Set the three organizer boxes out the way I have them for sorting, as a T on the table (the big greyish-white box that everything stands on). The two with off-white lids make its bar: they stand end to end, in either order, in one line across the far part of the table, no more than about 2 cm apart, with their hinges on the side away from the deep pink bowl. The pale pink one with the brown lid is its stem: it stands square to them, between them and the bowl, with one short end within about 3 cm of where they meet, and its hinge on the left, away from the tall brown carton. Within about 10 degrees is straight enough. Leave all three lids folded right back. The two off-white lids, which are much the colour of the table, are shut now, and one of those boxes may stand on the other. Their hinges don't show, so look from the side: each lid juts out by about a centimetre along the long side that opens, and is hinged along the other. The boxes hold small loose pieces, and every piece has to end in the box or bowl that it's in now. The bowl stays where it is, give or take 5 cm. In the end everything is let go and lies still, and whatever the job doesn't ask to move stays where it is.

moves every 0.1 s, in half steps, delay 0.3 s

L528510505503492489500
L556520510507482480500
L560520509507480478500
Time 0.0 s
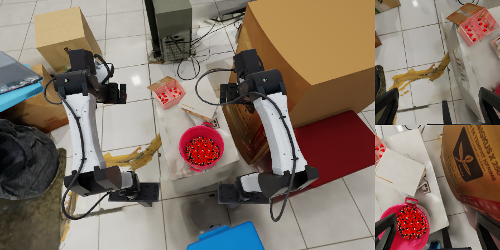C561 R542657366502588548600499497098 L428656366497587549600503502098

L565514512510474475491
L564512516513466470491
L560514516511470472495
L560516517511466470491
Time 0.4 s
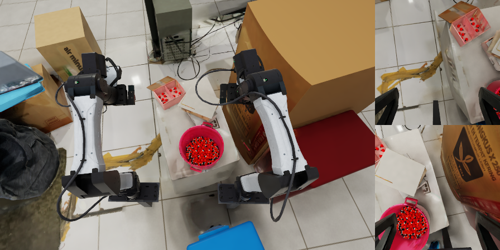C561 R542657366502588548600499497098 L436660366502588548600495506096

L563514521511464470491
L558514518509468473495
L559516520509466471491
L561516521510464468491
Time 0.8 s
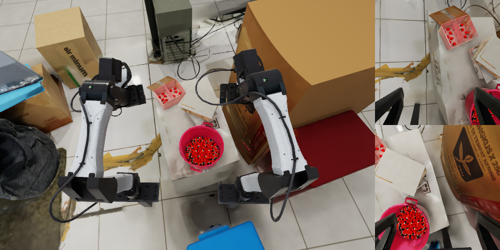C561 R542657366502588548600499497098 L447664368508586551597482517084

L556514518509468471495
L561514519508466469491
L562514523508464467491
L559516522508468469495
